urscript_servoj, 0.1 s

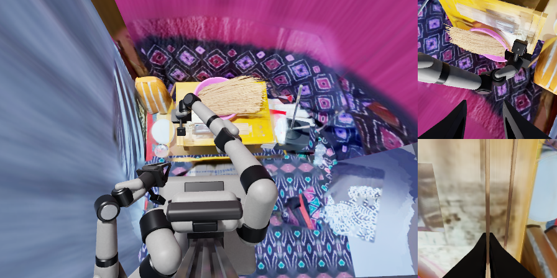R joints -48 -19 -46 -30 -77 -50 -60, 473 117 21, 2 -1 -100, -3 100 -2, 3. L joints -150 148 -128 -146 -57 -68 -28, 171 148 332, 64 -45 -62, 12 86 -50, 35. Camera -5 -4 1196, 31 -1 -95, -1 -100 1
servoj([-0.8325, -0.3314, -0.8057, -0.5307, -1.3481, -0.8648, -1.0557]) # right
rq_move(248) # right
servoj([-2.6119, 2.5813, -2.2294, -2.5409, -0.9969, -1.1899, -0.4915]) # left
rq_move(156) # left

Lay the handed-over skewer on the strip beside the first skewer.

servoj([-0.7854, -0.3503, -0.7156, -0.5330, -1.4535, -0.8927, -1.0580]) # right
rq_move(255) # right
servoj([-2.6114, 2.5808, -2.2287, -2.5413, -0.9979, -1.1895, -0.4903]) # left
rq_move(153) # left
